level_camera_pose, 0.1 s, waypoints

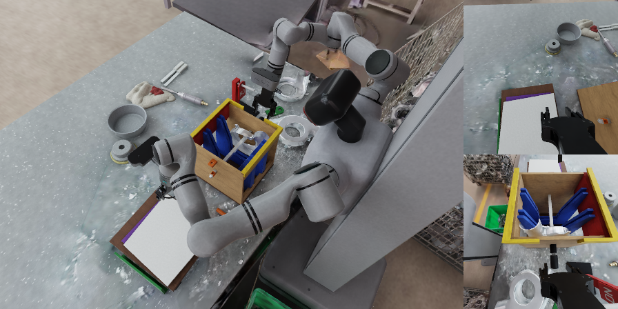R 118 907 799, -16 97 -21, -80 0 60, 54. L -198 888 456, -20 96 18, 66 0 75, 49. Camera 1090, 0 83 56, 100 0 0
R530727450484597479420500560054 L451722364480596518566500575049

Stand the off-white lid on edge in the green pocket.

R529727450484597479420500560055 L445726362481597518567500574044
